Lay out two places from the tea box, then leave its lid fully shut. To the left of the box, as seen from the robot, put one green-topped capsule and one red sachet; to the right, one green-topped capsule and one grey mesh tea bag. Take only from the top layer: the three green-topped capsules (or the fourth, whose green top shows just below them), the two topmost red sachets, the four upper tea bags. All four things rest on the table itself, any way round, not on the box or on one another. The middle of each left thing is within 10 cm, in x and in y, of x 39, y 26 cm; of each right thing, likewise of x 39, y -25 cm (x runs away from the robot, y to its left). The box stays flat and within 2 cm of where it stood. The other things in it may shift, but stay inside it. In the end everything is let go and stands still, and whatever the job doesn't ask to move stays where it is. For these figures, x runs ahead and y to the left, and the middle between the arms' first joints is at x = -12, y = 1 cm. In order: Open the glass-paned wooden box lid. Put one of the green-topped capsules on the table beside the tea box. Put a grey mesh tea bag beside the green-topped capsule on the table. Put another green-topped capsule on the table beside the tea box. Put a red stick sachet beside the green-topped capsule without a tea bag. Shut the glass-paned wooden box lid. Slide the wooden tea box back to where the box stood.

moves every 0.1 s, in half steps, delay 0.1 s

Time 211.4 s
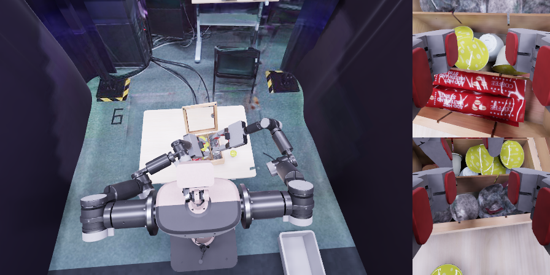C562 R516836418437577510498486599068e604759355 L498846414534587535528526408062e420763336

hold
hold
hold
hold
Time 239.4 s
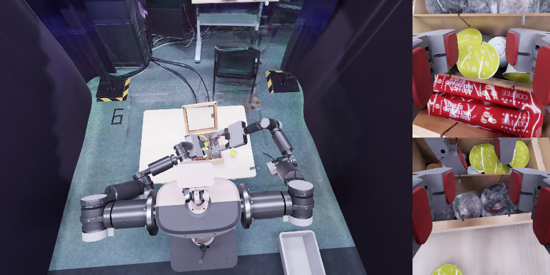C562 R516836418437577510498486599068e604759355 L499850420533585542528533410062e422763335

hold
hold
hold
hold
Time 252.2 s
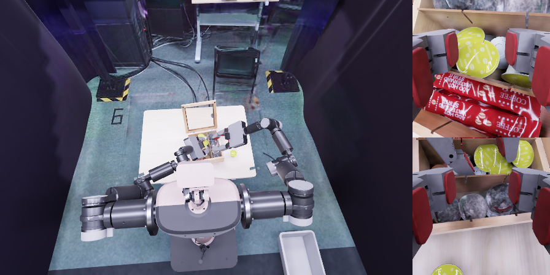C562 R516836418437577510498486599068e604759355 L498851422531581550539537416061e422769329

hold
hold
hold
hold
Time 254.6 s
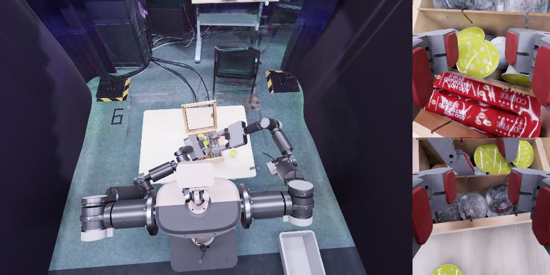C562 R516836418437577510498486599068e604759355 L498851422531581550539537416061e422769329

hold
hold
hold
hold
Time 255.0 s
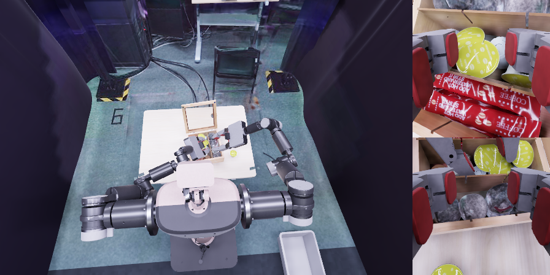C562 R516836418437577510498486599069e604759355 L498851422531581550539537416061e422769329

hold
hold
hold
hold
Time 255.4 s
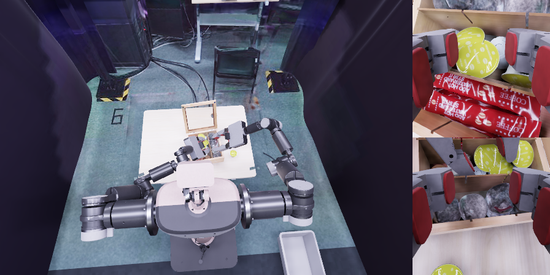C562 R516836418437577510498486599070e604759355 L498851422531581550539537416061e422769329

hold
hold
hold
hold
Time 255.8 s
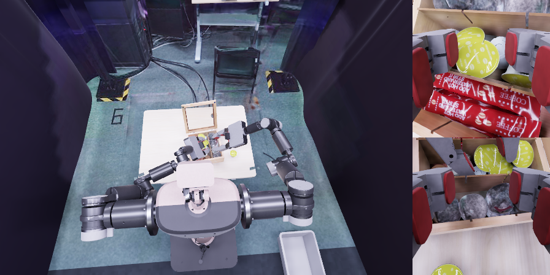C562 R516836418437577510498486599069e604759355 L498851422531581550539537416061e422769329

hold
hold
hold
hold
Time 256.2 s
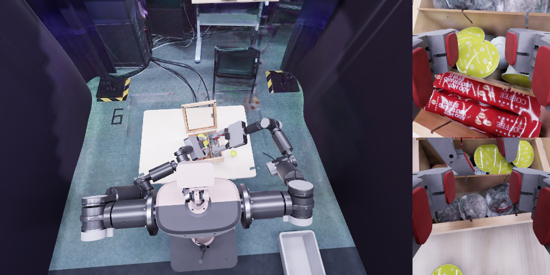C562 R516836418437577510498486599069e604759355 L498851422531581550539537416061e422769329

hold
hold
hold
hold
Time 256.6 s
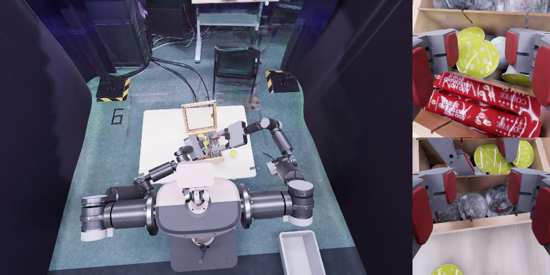C562 R516836418437577510498486599068e604759355 L498851422531581550539537416061e422769329

hold
hold
hold
hold
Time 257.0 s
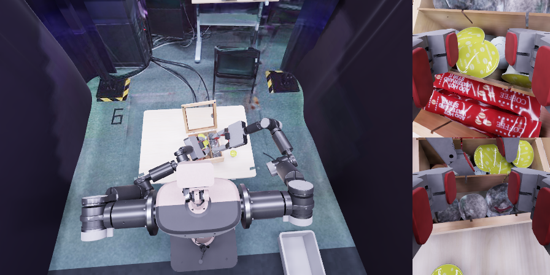C562 R516836418437577510498486599071e604759355 L498851422531581550539537416061e422769329

hold
hold
hold
hold
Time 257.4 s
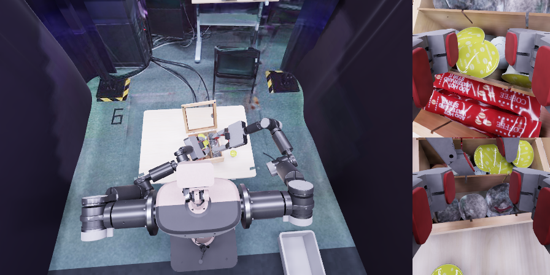C562 R516836418437577510498486599070e604759355 L498851422531581550539537416061e422769329

hold
hold
hold
hold
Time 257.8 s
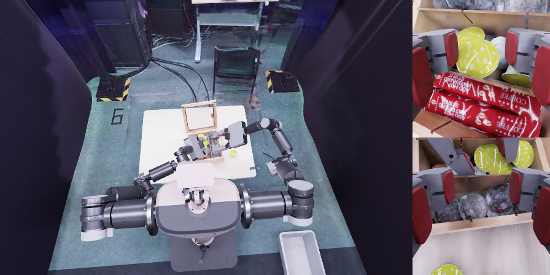C562 R516836418437577510498486599070e604759355 L498851422531581550539537416061e422769329

hold
hold
hold
hold
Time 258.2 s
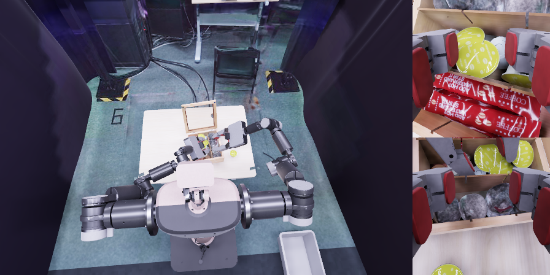C562 R516836418437577510498486599069e604759355 L498851422531581550539537416061e422769329

hold
hold
hold
hold
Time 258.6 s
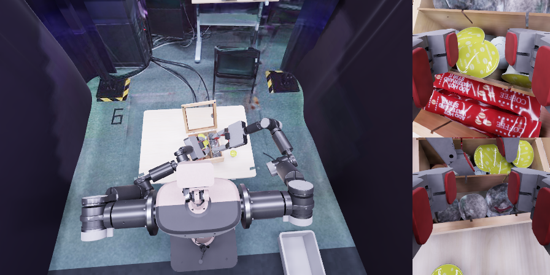C562 R516836418437577510498486599068e604759355 L498851422531581550539537416061e422769329

hold
hold
hold
hold
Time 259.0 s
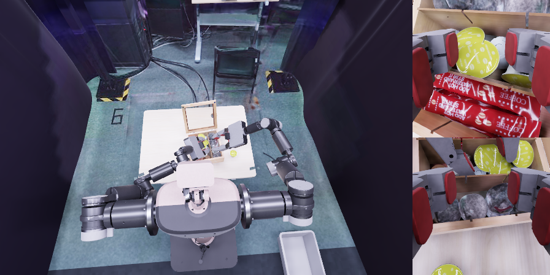C562 R516836418437577510498486599071e604759355 L498851422531581550539537416061e422769329

hold
hold
hold
hold
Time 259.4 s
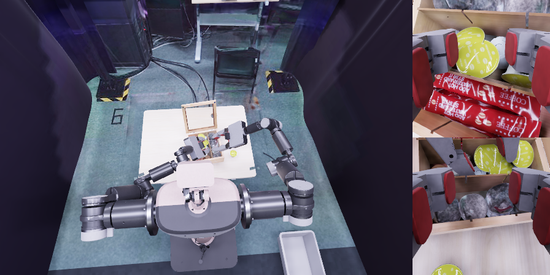C562 R516836418437577510498486599070e604759355 L498851422531581550539537416061e422769329

hold
hold
hold
hold
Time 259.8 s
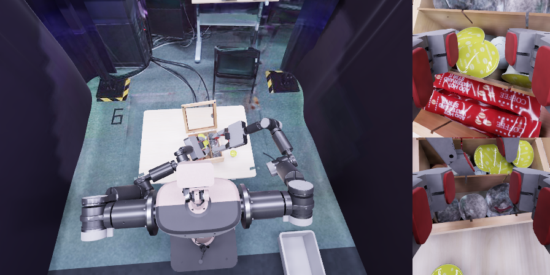C562 R516836418437577510498486599070e604759355 L498851422531581550539537416061e422769329

hold
hold
hold
hold
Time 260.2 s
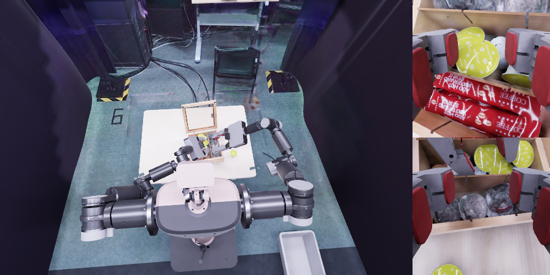C562 R516836418437577510498486599070e604759355 L498851422531581550539537416061e422769329

hold
hold
hold
hold
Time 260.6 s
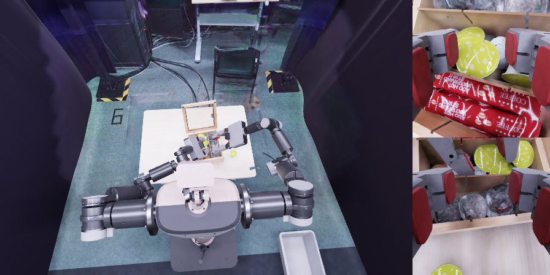C562 R516836418437577510498486599068e604759355 L498851422531581550539537416061e422769329

hold
hold
hold
hold
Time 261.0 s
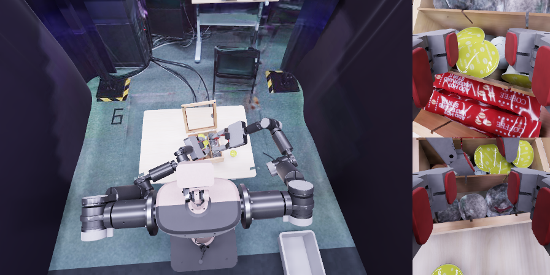C562 R516836418437577510498486599069e604759355 L498851422531581550539537416061e422769329

hold
hold
hold
hold
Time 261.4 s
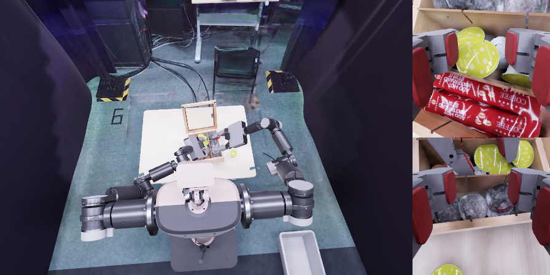C562 R516836418437577510498486599069e604759355 L498851422531581550539537416061e422769329

hold
hold
hold
hold
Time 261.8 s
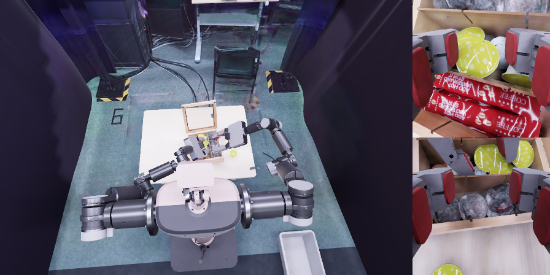C562 R516836418437577510498486599070e604759355 L498851422531581550539537416061e422769329

hold
hold
hold
hold
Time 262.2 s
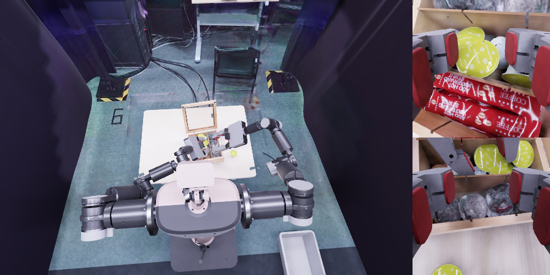C562 R516836418437577510498486599070e604759355 L498851422531581550539537416061e422769329

hold
hold
hold
hold
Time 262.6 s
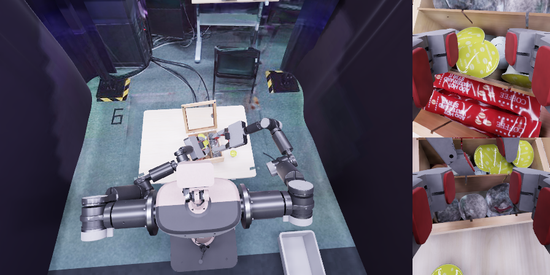C562 R516836418437577510498486599069e604759355 L498851422531581550539537416061e422769329

hold
hold
hold
hold
